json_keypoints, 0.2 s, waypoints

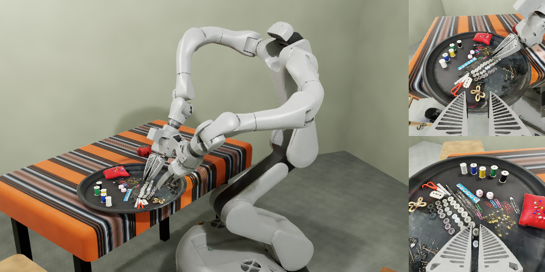R 619 29 26, 54 25 -80, 41 -91 -1, 13. L 603 250 101, 29 -60 -74, -90 -44 0, 47. Camera 985 1677 826, -33 -88 -34, -94 35 0
{"right": {"points": [553.3, -1.5, 122.5, 611.9, 43.5, 26.5, 625.4, 13.5, 26.4]}, "left": {"points": [567.9, 322.3, 190.2, 573.0, 235.5, 101.1, 632.9, 264.6, 101.1]}}

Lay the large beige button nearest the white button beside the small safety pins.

{"right": {"points": [554.2, -1.4, 120.5, 612.7, 44.1, 24.7, 626.8, 13.1, 24.6]}, "left": {"points": [567.7, 322.2, 190.1, 572.0, 235.0, 101.0, 633.6, 264.9, 100.9]}}
